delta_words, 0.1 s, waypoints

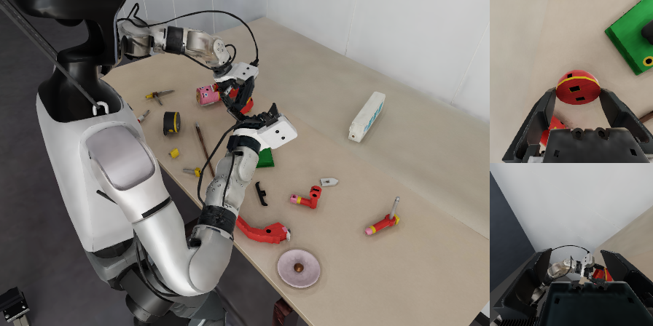R 34 399 619, 26 -36 90, 59 80 15, 79. L -10 568 843, 42 91 1, -50 24 -83, 62. Camera 624, 0 69 73, 100 0 0

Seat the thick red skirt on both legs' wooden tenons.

R right 1 down 11 away 61 ccw 10 tipleft 5 open 1 L right 16 up 35 near 30 tipnear 8 cw 4 tipright 5 close 12
